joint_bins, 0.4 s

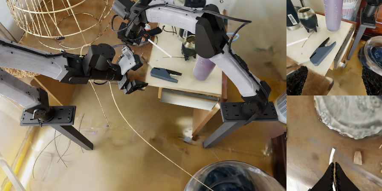R joints 56 147 136 -56 -3 72, 323 92 56, 17 34 -92, -25 -89 -38, 5. L joints -72 80 33 18 2 2, 110 20 129, 22 -84 -49, -97 -25 0, 89. Camera -280 5 748, 44 1 -90, -1 -100 -2

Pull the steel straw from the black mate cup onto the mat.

128 128 123 133 127 127 60 128 128 128 127 129 129 241
